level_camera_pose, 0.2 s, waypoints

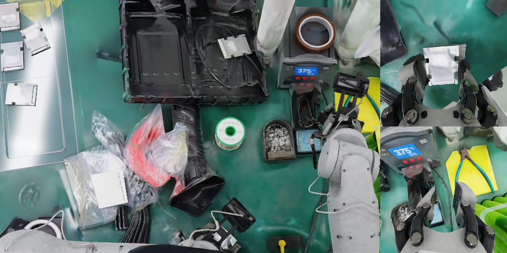R 343 1197 334, 17 73 66, 97 0 -24, 30. L 64 1253 32, 23 95 23, 70 0 -71, 55. Camera 1294, 0 97 24, 100 0 0
R586799334517573566597500476030 L516813258523595523570500429055

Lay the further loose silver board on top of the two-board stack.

R586799334517573566597500476031 L517814258523595522570500428050
